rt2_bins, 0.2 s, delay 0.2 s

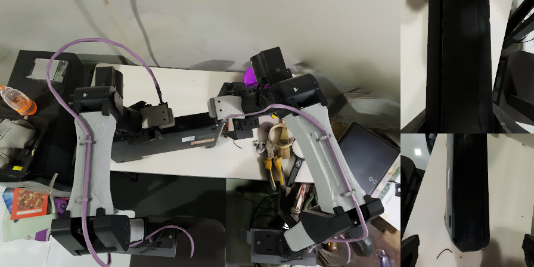R 322 7 398, 7 60 -79, 94 23 26, 90. L 289 186 350, 13 -49 -86, -97 -24 -1, 42. Camera 56 58 1003, 33 1 -94, 6 -100 1

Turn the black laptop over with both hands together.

0 129 139 113 126 134 128 0 128 128 128 128 128 128 255
